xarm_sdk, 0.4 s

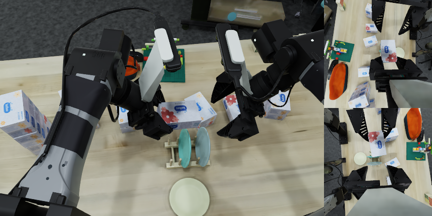R 296 -76 211, -1 60 -80, 100 -5 -5, 85. L 303 45 219, -1 -62 -78, -99 -8 7, 54. Camera 19 90 768, 49 -5 -87, -11 -99 0
right.set_servo_cartesian([296.4, -75.8, 210.6, -176.4, -36.6, 84.9])
right.set_gripper_position(774)
left.set_servo_cartesian([302.6, 45.3, 219.1, 174.7, -38.3, -82.3])
left.set_gripper_position(490)

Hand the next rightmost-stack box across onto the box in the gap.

right.set_servo_cartesian([296.4, -67.8, 226.7, -179.3, -40.7, 90.1])
right.set_gripper_position(768)
left.set_servo_cartesian([302.2, 31.5, 239.1, 178.3, -42.2, -88.4])
left.set_gripper_position(385)
